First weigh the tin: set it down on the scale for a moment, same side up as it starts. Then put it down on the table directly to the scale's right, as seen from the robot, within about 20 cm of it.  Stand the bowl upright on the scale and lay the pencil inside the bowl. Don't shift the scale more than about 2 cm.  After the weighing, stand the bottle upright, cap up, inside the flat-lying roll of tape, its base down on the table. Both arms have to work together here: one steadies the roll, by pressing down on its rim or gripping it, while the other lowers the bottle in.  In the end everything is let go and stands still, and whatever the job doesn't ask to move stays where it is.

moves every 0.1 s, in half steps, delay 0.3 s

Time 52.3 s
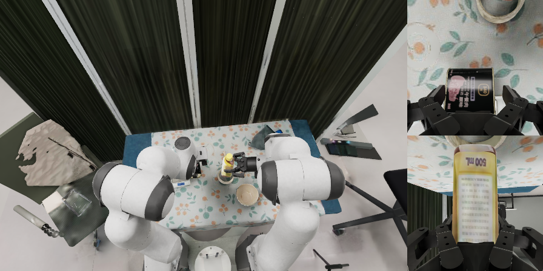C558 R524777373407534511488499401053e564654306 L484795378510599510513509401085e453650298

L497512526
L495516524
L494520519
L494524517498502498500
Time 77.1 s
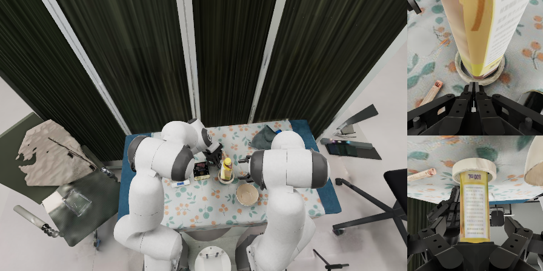C558 R542787371409542509489497401085e561658315 L519805385544582463432503427001e465667330

R517452490485506458460 L527478561517544524535
R518458486486508460462 L527490565517544524532
R516466482486508460471 L525496569517544524523
R515480475487506458481 L515502562513536524514
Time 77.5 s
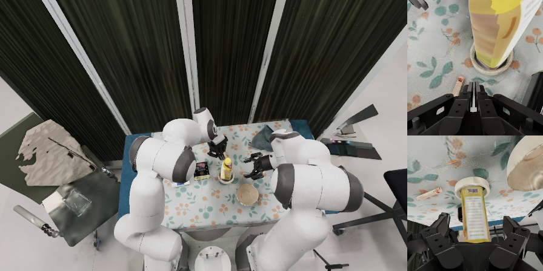C558 R549784371424565501489489401076e574651299 L522798395533588466420507441008e467667330

R519492472485506454490 L508506553510530521505
R520504466483506452500 L498512534504518517500
R520514464481506450500 L490518519501510512500
R519520460481504450500 L483512512499504510500
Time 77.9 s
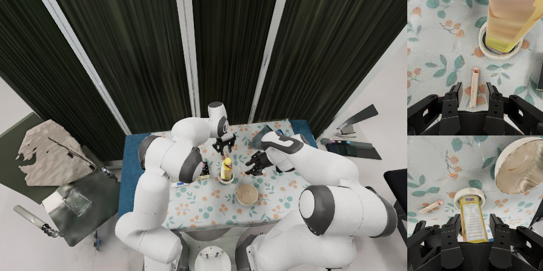C558 R553780369442581496485484402043e586649284 L529797403519594471409506460036e472671332

R519526458481504450500 L479504510499504510500
R519528458481504450500 L479494512499502508500
R521530460481506450500 L483488512501502508500
R517524470484504462500 L483488512501502508500
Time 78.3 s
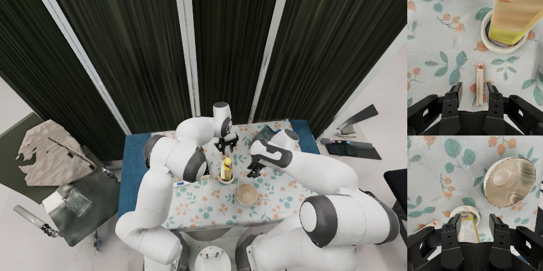C558 R555781364464593488480480404042e585649280 L530801404515595471407504464036e474675334

R517528476487504472500 L483488510501502508500
R518530480488504483500 L485488506499502508500
R520532482488504485500 L490490503497500506500
R520530484489504487500 L494494499
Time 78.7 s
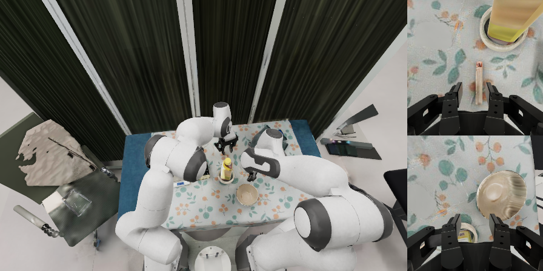C558 R555784360485597483475480405042e581648280 L530801405514595472406504465036e475675335

R515530488491502491500 L498498498
R513530491493502493500
R513530495494502495500
R510528499
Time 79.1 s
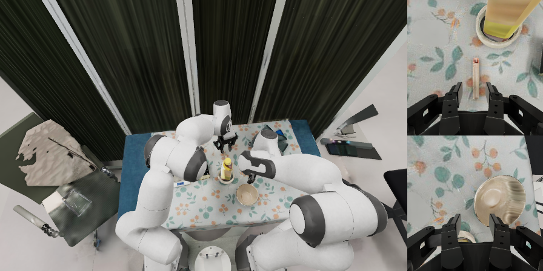C558 R556787358491598480473478406042e579648282 L528800406511595472406501466036e475675335

R508522501
R506518503
R504514502
R504512502
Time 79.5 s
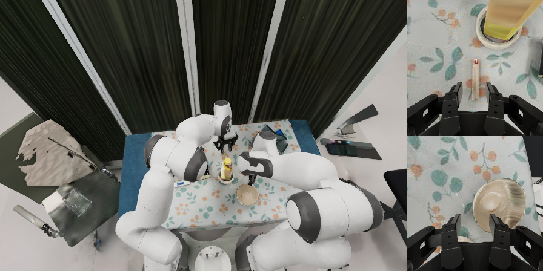C558 R557789357493597478472477407042e577648284 L528800406511595471406501465036e475675335

R504510502
R504510502
R504510502
R502508502
R502504502
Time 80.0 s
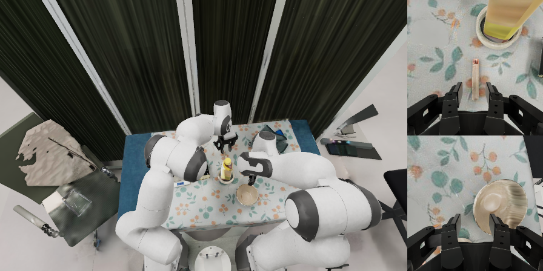C558 R558790357493597478472477407042e577648285 L528800406511595471406500465036e475675335

R502500504
R502498504
R500496504
hold
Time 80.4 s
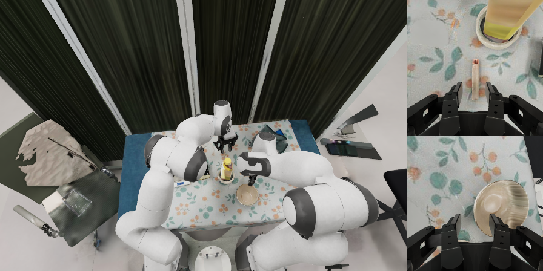C558 R558792357493597477471476407042e576648287 L528800406511595471406500465036e475675335

hold
hold
hold
hold
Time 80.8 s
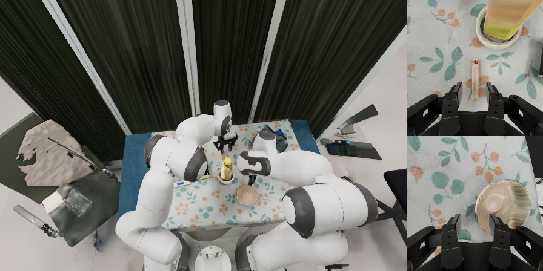C558 R558791358493597478471477407042e576648287 L528800406511595471406500465036e475675335

hold
R499518492 L501514494
R499534488 L503528492
R499538488 L503532490
R499544488 L505536491
R499544488 L507532491
R497540490 L509528491
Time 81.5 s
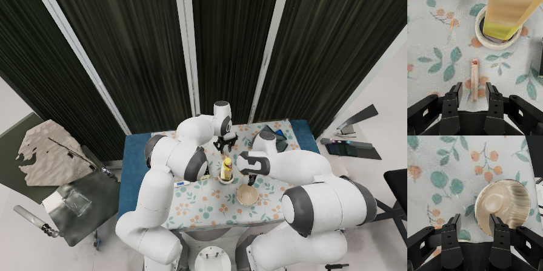C558 R558793357492597477471476407042e575649288 L528801405511595470406500465036e475676335

R495534489 L511522493
R495530491 L511520493
R495524491 L511516495
R495522491 L511516495
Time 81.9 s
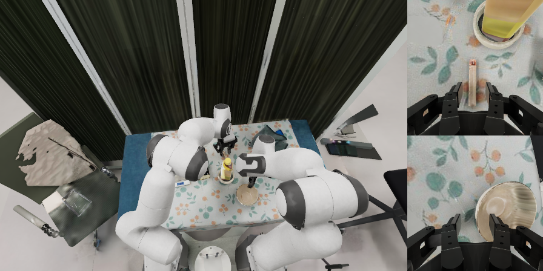C558 R558798356492597476471475408042e572649293 L527806404510595470406499465036e476677336

R495522491 L511516495
R495520493 L511514495
R495518493 L511514495
R495514493 L511510495
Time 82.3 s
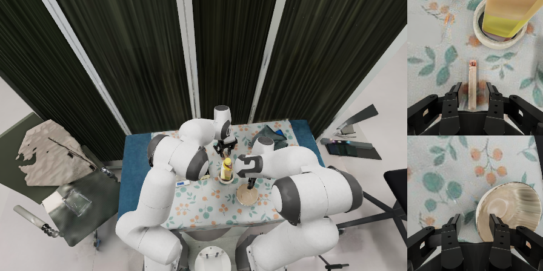C558 R558801356493597476471475408042e570650295 L528808404510595470406499465036e476678337

R497510494 L511506495
R496508496 L508504497
R496506496 L508502497
R496506496 L508502497
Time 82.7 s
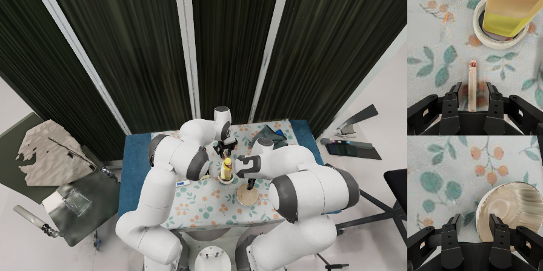C558 R558802355493597476471475408042e569650297 L528809403510595470406499465036e476679337

R497504494 L508502497
R498504496 L508502497
L506500497
L504498496
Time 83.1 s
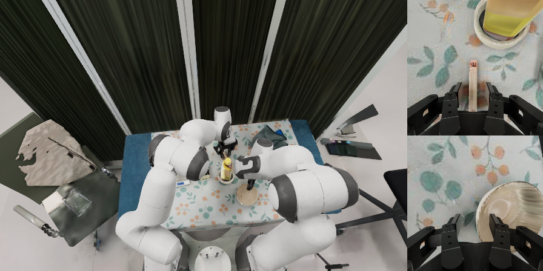C558 R557803355493597477471476407042e569650297 L528810403510595471406499465036e477679337

hold
hold
hold
hold
